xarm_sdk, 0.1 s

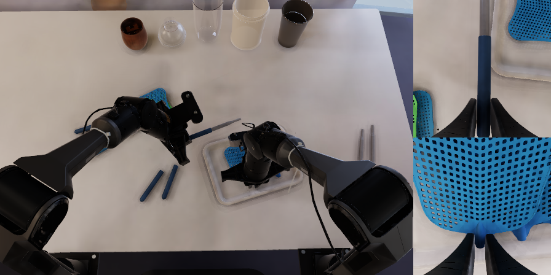R 214 -129 24, -15 -2 -99, 16 -99 0, 9. L 313 40 83, 12 -36 -92, -93 -37 2, 13. Camera 2 -7 858, 38 -1 -93, -1 -100 0
right.set_servo_cartesian([214.2, -129.4, 23.6, -180.0, 8.8, 9.0])
right.set_gripper_position(73)
left.set_servo_cartesian([312.8, 40.1, 82.7, 178.6, -22.6, -68.0])
left.set_gripper_position(114)

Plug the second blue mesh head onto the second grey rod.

right.set_servo_cartesian([228.6, -138.6, 53.6, -179.2, 4.5, 0.8])
right.set_gripper_position(0)
left.set_servo_cartesian([312.6, 40.2, 82.5, 178.6, -22.6, -68.0])
left.set_gripper_position(0)
